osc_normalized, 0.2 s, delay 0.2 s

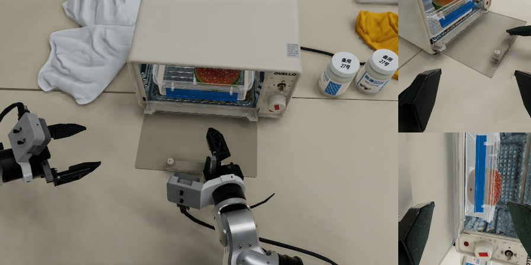R 352 -27 77, 91 25 -34, 35 -2 94, 70. L 331 182 116, 45 -81 -37, -87 -49 2, 70. Camera 92 -13 654, 45 1 -89, 3 -100 0

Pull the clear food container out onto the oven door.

[0.096, 0.003, 0.008, 0.027, 0.031, 0.032, -0.70, 0.000, 0.000, 0.000, 0.000, 0.000, 0.000, -0.70]
